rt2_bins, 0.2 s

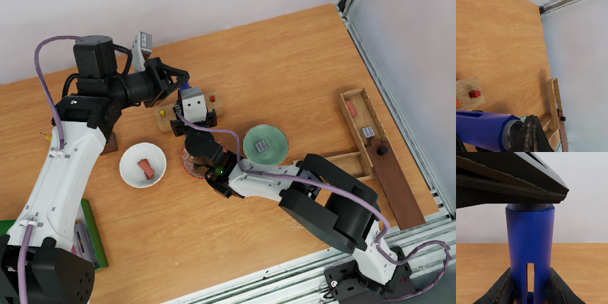R 511 -9 146, 100 0 -3, 0 -100 -1, 24. L 513 -15 214, 27 -86 -42, -20 -48 85, 0. Camera 153 -3 759, 29 -9 -95, -29 -96 0

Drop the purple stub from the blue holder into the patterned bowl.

0 128 128 128 127 128 128 220 128 128 128 129 128 127 255
